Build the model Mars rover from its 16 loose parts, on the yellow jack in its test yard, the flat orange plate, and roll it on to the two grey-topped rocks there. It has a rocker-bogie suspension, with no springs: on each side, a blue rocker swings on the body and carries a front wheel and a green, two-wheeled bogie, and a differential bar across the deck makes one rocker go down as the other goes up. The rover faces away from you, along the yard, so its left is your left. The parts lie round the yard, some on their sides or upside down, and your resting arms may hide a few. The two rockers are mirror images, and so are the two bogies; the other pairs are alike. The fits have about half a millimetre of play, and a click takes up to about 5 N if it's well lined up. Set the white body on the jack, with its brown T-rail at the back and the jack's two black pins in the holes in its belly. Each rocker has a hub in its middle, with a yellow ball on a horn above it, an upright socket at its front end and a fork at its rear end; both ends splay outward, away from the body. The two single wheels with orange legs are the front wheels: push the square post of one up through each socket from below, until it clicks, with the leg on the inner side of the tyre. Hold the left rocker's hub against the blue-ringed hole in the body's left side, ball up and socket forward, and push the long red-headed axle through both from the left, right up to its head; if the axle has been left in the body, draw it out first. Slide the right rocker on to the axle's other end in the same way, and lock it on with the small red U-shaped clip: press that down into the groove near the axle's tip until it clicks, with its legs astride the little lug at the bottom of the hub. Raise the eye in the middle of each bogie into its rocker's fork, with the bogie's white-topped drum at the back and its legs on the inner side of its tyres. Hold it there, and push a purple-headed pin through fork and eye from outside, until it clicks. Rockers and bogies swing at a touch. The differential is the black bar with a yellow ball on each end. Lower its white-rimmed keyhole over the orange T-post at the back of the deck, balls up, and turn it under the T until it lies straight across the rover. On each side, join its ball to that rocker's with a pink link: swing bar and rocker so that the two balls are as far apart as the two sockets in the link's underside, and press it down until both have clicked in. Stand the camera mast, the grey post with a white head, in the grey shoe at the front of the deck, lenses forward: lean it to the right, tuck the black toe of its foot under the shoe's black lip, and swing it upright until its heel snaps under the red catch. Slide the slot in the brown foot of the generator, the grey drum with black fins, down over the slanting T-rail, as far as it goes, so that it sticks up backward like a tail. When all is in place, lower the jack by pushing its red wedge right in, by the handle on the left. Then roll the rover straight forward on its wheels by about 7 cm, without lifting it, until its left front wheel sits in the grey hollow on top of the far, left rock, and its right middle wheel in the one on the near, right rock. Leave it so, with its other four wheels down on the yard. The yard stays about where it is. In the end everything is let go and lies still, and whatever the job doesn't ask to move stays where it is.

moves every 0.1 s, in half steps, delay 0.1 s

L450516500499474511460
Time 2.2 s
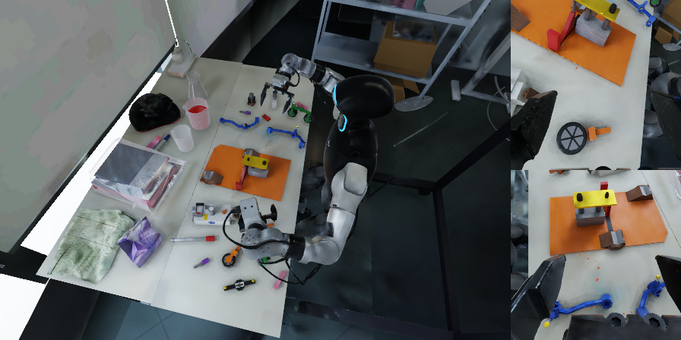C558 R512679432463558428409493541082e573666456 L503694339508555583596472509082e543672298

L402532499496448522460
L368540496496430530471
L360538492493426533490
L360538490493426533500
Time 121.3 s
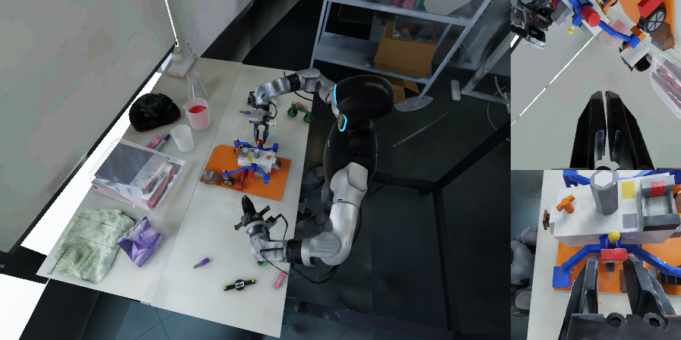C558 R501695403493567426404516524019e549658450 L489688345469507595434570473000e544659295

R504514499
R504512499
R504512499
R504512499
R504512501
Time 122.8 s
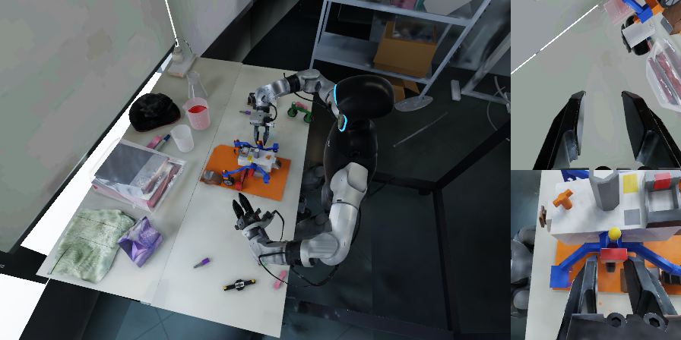C558 R501697403493568427404516524025e549659450 L482683342453491588451585483030e543661295

R507478554 L451474466566458460500
R532482591514520492500 L455482467566458460500
R551488612529538484500 L458488468568458462500
R572496623538552474500 L463498467569458464500
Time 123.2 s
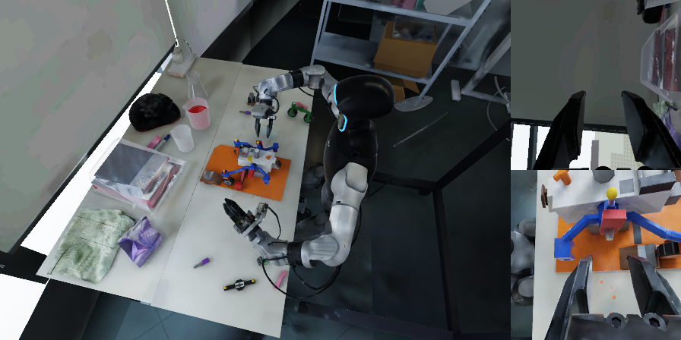C558 R505696415490573432407517533031e555655453 L474680337428476565475596508030e545664295

R579500617539554470500 L467506464567458464500
R580504621541558470500 L473514462564458463500
R581508625543558469500 L475518463564458463500
R584510628543560469500 L477524463566458462500
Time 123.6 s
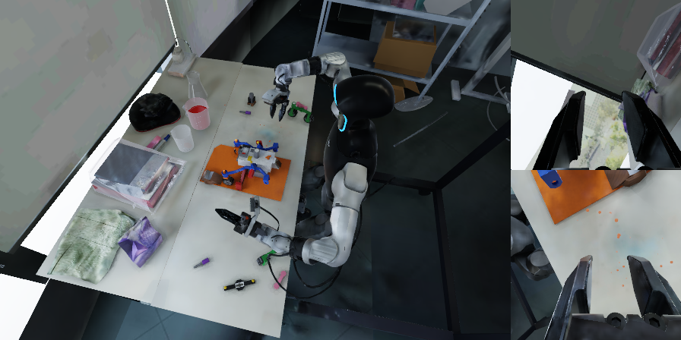C558 R519696438485590458427518566031e569645455 L468681330409474532489591541030e546668295

R586510634545560468500 L479526464566458462500
R588508639549562467500 L481530464564458463500
R588508641549562467500 L485534463562458464500e498534513
R558502596534542480500 L488540464562458464500e494538516
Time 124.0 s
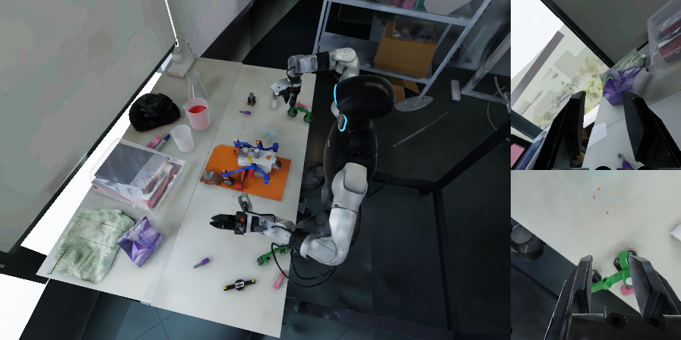C558 R534697460494599488457508590031e576640453 L464687324400490499493570571030e545672297

R531498549516522491500 L491542461563458465500
R510496520506508498500 L497554461562458464500
R506496515504506499500 L502562462563458465500
R506496513504506499500 L507574459563458465500
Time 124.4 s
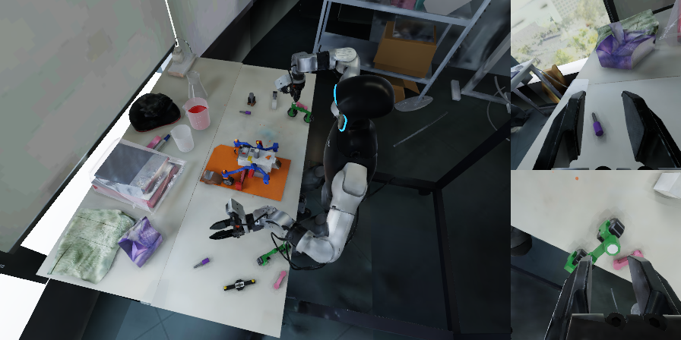C558 R539698468499600498468502595031e576640453 L463696317405520474484540590030e544679300

R507496510 L511582457561458466500
R504496507 L513588459561458466500
R504498505 L516594460563458465500
R501498504 L509558474542472478500
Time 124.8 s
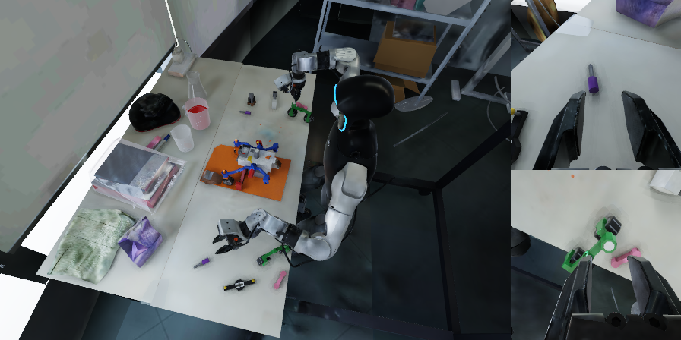C558 R539698469499600499469501595031e576640453 L465712309422551464465511593030e543683303

L504522491519488493500
hold
L497494505
L497494505
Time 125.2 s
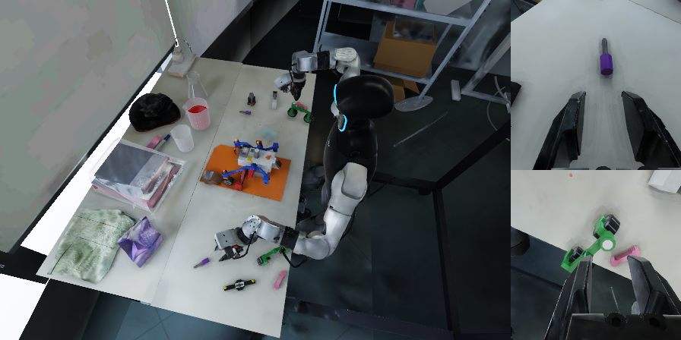C558 R539697469500600499470501595031e577640453 L466718306430561464456503590030e543684305

L497494505
L497496505
L499498502
hold
hold
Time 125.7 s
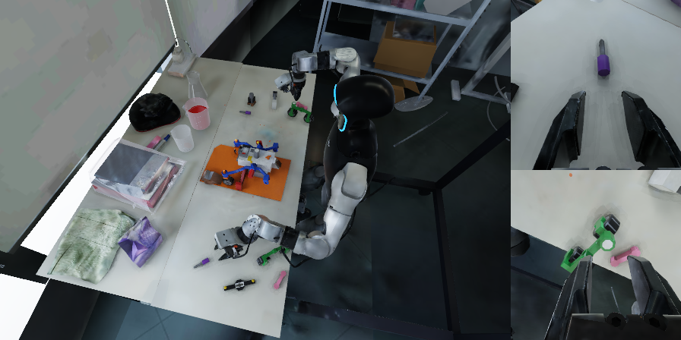C558 R539697469500600499470501595031e576640453 L466717307429561465457502590030e542684305

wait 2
R502518499 L482506495500498500500
R506536498501502498500 L465512487498494501500
R507550496 L459524479496494499500
R505554495 L461534474495496497500
R503544495 L470530475
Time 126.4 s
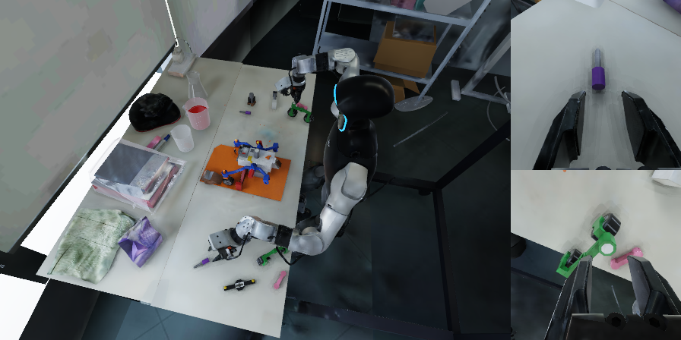C558 R540703470501600501471500596031e576641454 L460719306429561464455500589030e538684308

R500534494 L476524482
R500520494 L488514489
R501512496 L495506495
R501506496498500501469 L498502501498502499470
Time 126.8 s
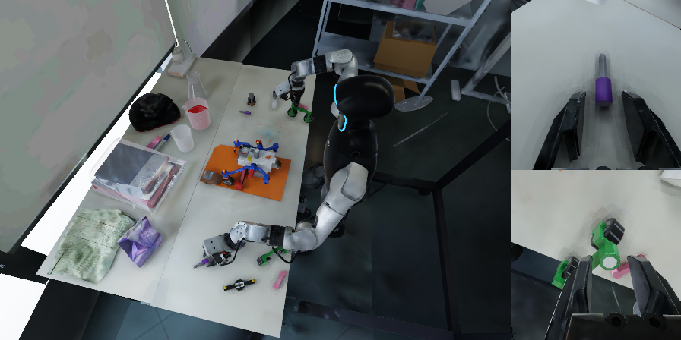C558 R540708469501600500471500596031e575642454 L457723303430561463454501589030e535684311

R503506495498500501469 L498502501498502499470
R503504495498500499483 L500502500498502499484
R503504495498500499483 L500502500498502499488
R501504496498498499483 L501502502498500499488
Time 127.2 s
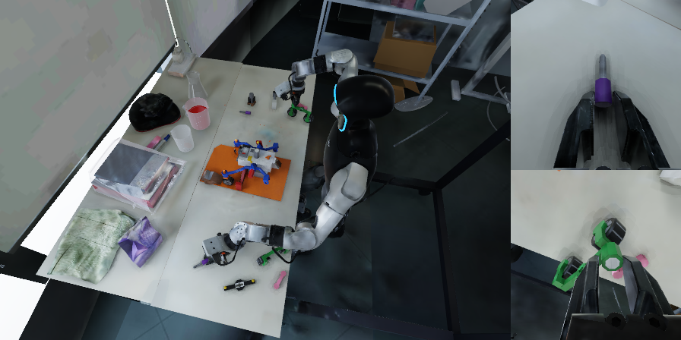C558 R540708470501600500472500596018e575642454 L456723303430561463454501589013e534684311

R501504496 L501502502499500498488
R501492496 L502490499
R501480496 L501478502
R499454498 L501452502
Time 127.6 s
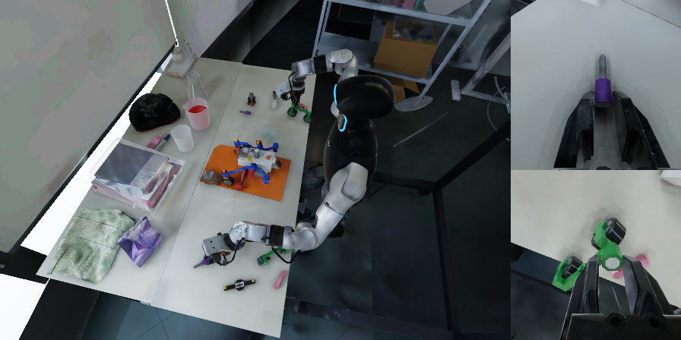C558 R540707469501600499471501596018e575642454 L457723303430561462455503589013e534683310

R500430506 L498428501
R498446507 L494442502
R500472506 L495468505
R499490504 L496488501
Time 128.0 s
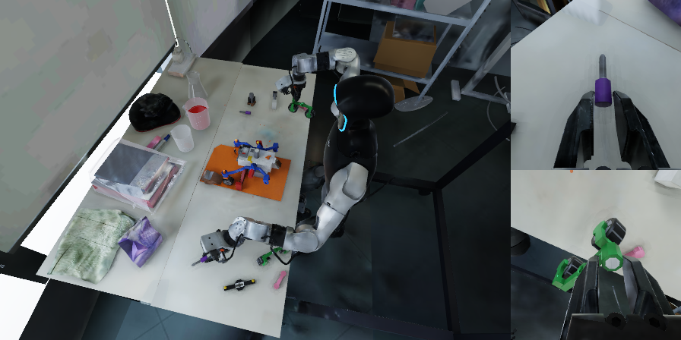C558 R540700469501600498470502596018e576640453 L457715303431561462455504589013e534681308

R497492503 L496488499
R497492505 L497490497
R497492505 L498490499
R497494503 L498490499
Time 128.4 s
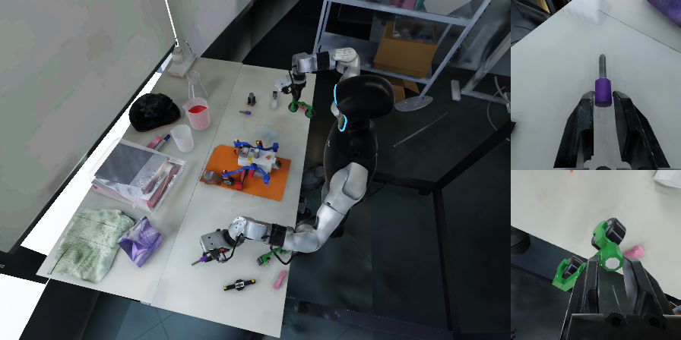C558 R540699469501600499470502596018e576640453 L457714303431561463455504589013e534681308

R499496502 L498494499
hold
hold
hold
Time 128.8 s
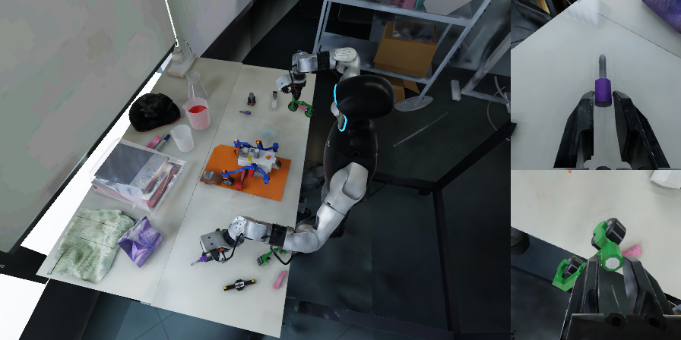C558 R540698469501600499471501596018e577640453 L456713303430561463455503589013e534680308

hold
R454482484499476519490
R407466466498450536490
R379450449499432546490
R379444441501428548490
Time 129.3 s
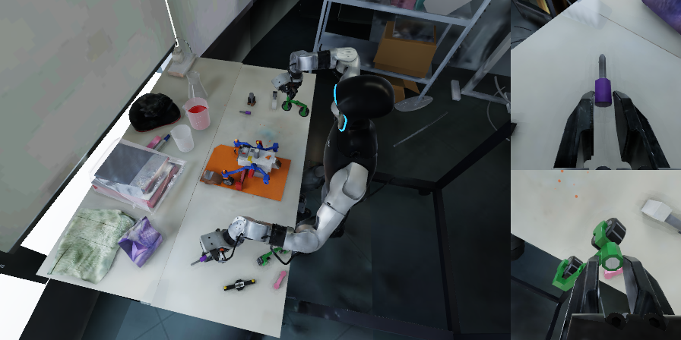C558 R531694466488599498456496590018e576640453 L456713303430561462455503589013e534680308

R389438430503426547490
R393432424505424546490
R403428415508424543490
R410426411512424542490
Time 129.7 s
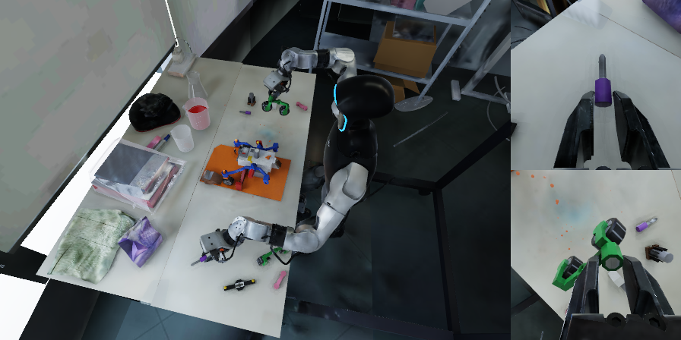C558 R511683453464592488425478562018e573641454 L456713303430561462454503589013e534680308

R422426408518424541490 L473460522501516510490
R428428402520424540490 L446420544504532520490
R437436395525426537490 L430398561503546526490
R442442392529426535490 L432402567503550524490
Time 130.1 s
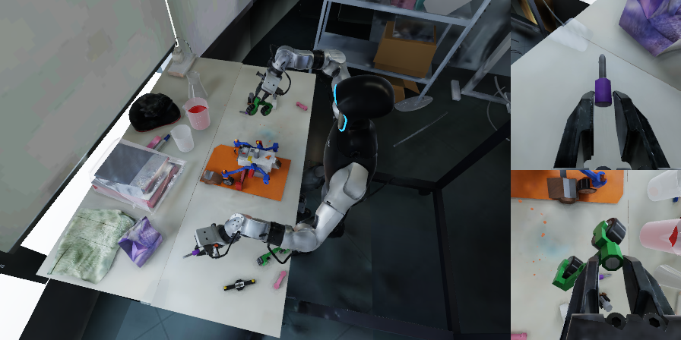C558 R497671436451584476413455520018e565643454 L450703308421555473465496594013e532677308

R450452383534428532490 L444408572498556523490
R457460377538428531490 L453410582497562526490
R469476368539432528490 L474426591494568524490
R479490360539432526490 L490436596494572523490
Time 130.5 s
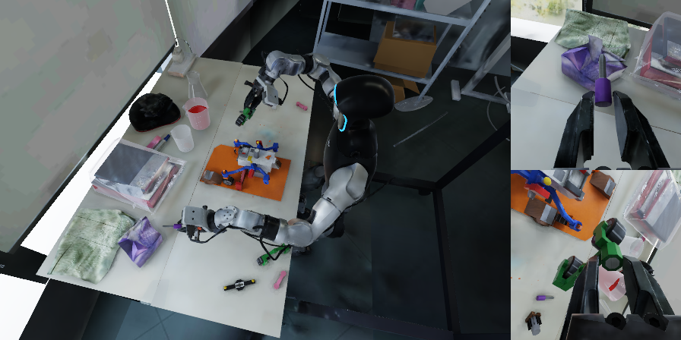C558 R488662413447579469426439471018e551644450 L439684322408540505502492600013e527669309

R494504356536434525490 L515456596491576521490
R506512353534434524490 L534468596491578519490
R517524356529434521490 L555482590489578513490
R527532355526430520490 L569492589486580510490
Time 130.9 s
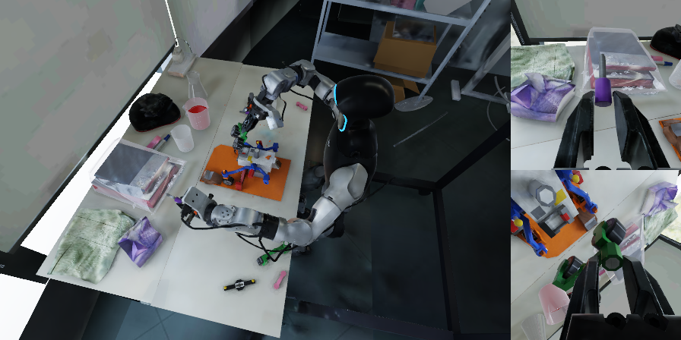C558 R488663386450579464456441432018e538644440 L443676339416529545547497588013e527666308

R538546364523430514490 L585504580486580508490
R544556369522430510490 L595516571485580506490
R554570383523428506490 L613536553484580502490
R562578391525428501490 L626554539480578497490
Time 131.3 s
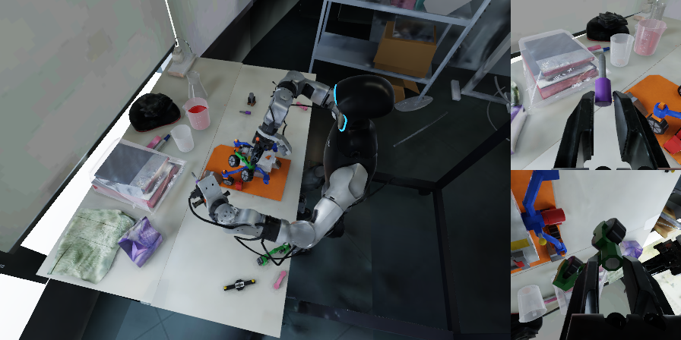C558 R496673361463581455495450414018e529645427 L458676352445530578583506556013e528665306

R574592417530430498490 L631568521480572495490
R583600433534430495490 L630570513482570495490
R588604481545436489490 L629576499483564492490
R591606520556442486490 L626578489483560492490
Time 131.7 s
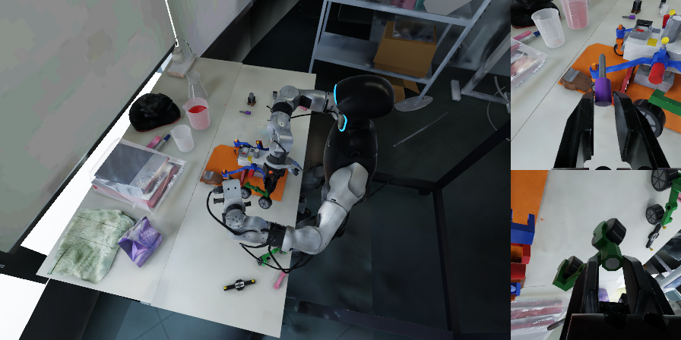C558 R510690347484590460532466412018e525648413 L481688355484541590599507514013e533666302

R582586576564462484490 L624580481481556491490
R575566612567478481490 L621580478483556490490
R549534586546492487490 L579552486488536493490
R531516537522494490490 L536524494495516497490
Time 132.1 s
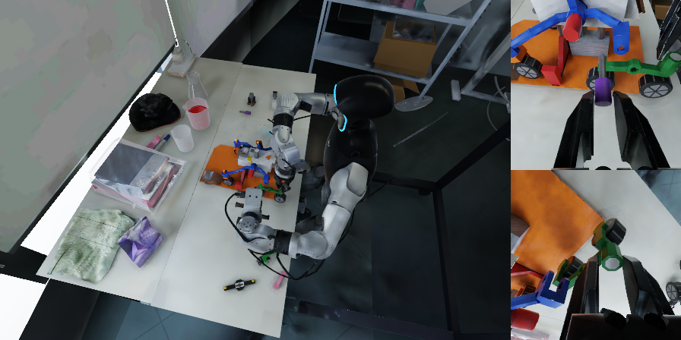C558 R522704359497600492549494413018e524650408 L502702351516551585598502480013e537669300

R514502506505496495490 L510508499
R511500501 L503506497
R512500499 L503506497
R510500499 L503506497
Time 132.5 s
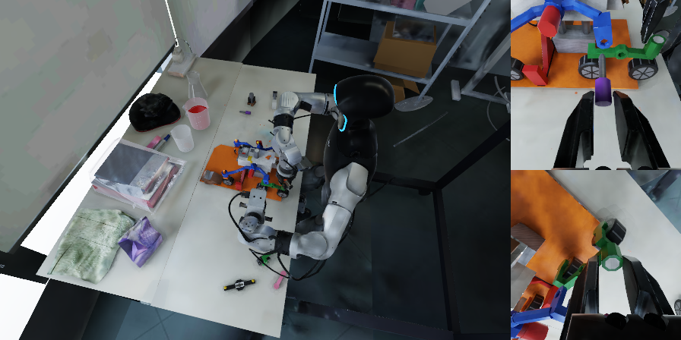C558 R524705362499600497549498413018e524649409 L505703351520552583597502476013e538669300

R508500498 L502504499
R506500498
hold
hold
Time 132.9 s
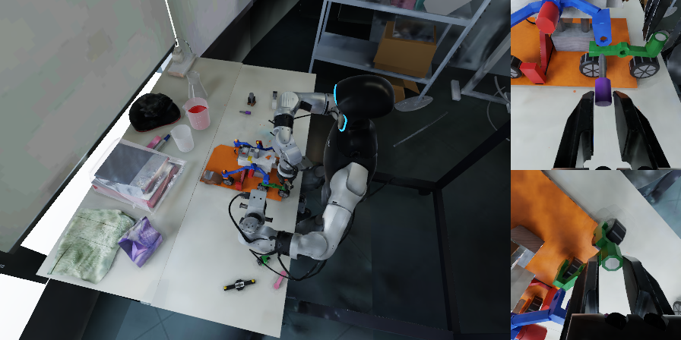C558 R525705362500600497549497413018e524649409 L505703351520552583597501476013e538669300

hold
R490500503 L503498503
R481500505502498501490 L504496507501500502490
R475500507 L505496509
R477500507e501484498 L502494508
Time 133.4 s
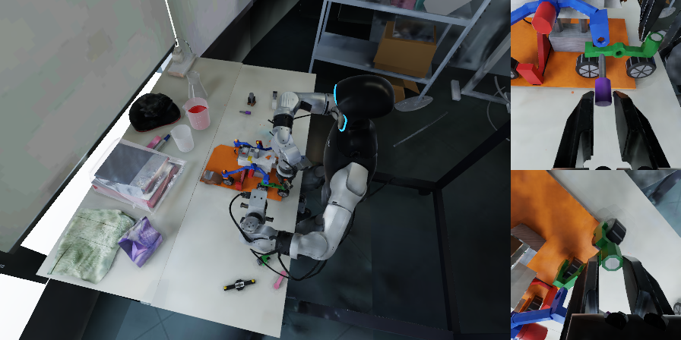C558 R524705362501600498551498414018e524649408 L506704351521552583597501475013e538669299

R479500508e501482498 L500494506501500504490
R481500507 L500494506
R482500509500500500490 L500494506
R479496508 L502494506501498504490
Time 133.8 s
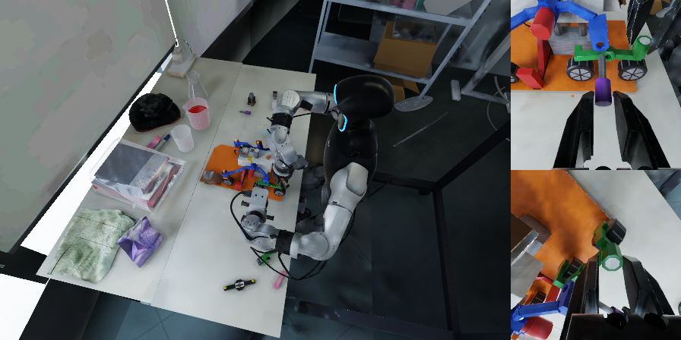C558 R521705363500600499552499415018e524647408 L506703353521552583597502475013e538669299

R483496507 L501494504
R487498504 L499494504
R490500503 L497494503
R490500503 L496494501
